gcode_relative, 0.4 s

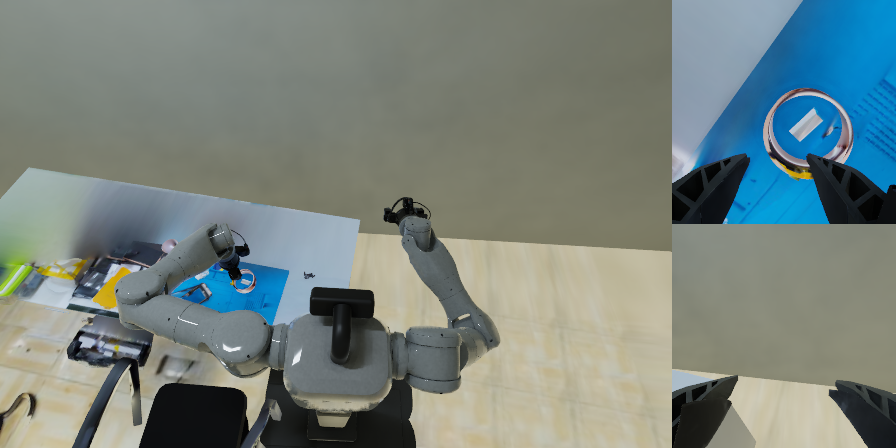R 578 -199 227, 82 8 -57, 9 -100 0, 79. L 367 400 61, 4 -2 -100, -86 -50 -2, 47. Camera -191 7 1265, 55 2 -83, 6 -100 2

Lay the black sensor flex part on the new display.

T1 G91 G1 X0.0 Y0.0 Z0.0 A0.0 B0.0 C0.0 S78.8
T2 G91 G1 X26.1 Y-178.8 Z2.5 A-10.9 B-5.5 C-10.1 S45.8
